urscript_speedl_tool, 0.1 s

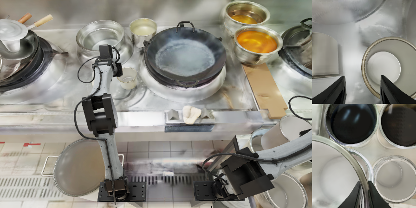R 508 589 198, 38 92 11, 17 4 -98, 9. L -246 704 689, -8 78 62, 99 -1 13, 43. Camera 859, -2 83 56, 100 3 0

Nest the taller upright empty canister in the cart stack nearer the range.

speedl(in_tool([-0.003, 0.000, 0.006, 0.00, 0.00, 0.00]), a=5) # right
rq_move(255) # right
speedl(in_tool([-0.004, -0.001, 0.025, 0.00, 0.00, 0.00]), a=5) # left
rq_move(142) # left
